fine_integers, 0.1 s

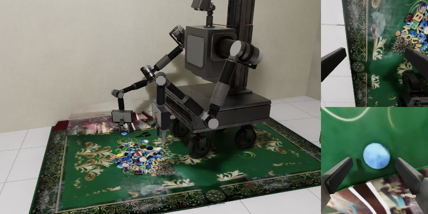R 487 -339 34, -8 -7 -99, 87 -49 -3, 59. L 465 407 317, 0 -2 -100, -4 -100 2, 82. Camera 904 1614 945, -32 -88 -34, -94 34 0
48658,-33884,3362,26920,15673,-1617,5903,46483,40748,31727,31257,-687,-58,8184

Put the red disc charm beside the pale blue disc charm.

48561,-30318,5597,26801,16272,-1322,5882,46509,40741,31755,31262,-692,-47,8184
